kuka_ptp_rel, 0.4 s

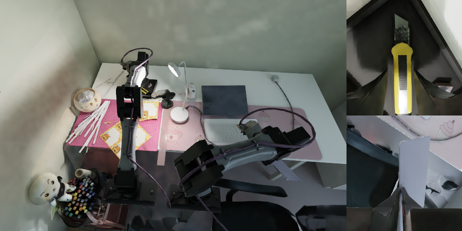R joints -66 74 63 -58 -19 -100, 140 -395 163, 44 -18 -88, 51 -75 41, 3. L joints 2 151 136 -50 -23 -48, 582 204 20, 37 41 -83, 81 -58 7, 35. Camera -163 -49 856, 55 4 -83, 8 -100 1

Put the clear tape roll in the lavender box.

R: GRIP(0.0)
L: PTP_REL {A1 -0.51, A2 -17.32, A3 -23.01, A4 12.03, A5 3.49, A6 7.50}
L: GRIP(35.3)
